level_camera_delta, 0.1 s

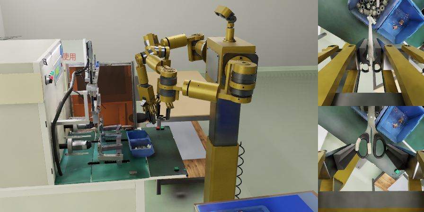R 21 738 1837, -6 100 -6, -71 0 70, 65. L -38 738 1778, 17 97 16, -70 1 71, 12. Camera 917, 0 34 94, 100 0 0

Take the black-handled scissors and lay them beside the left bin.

R500500500500500500491 L500500500500500500493
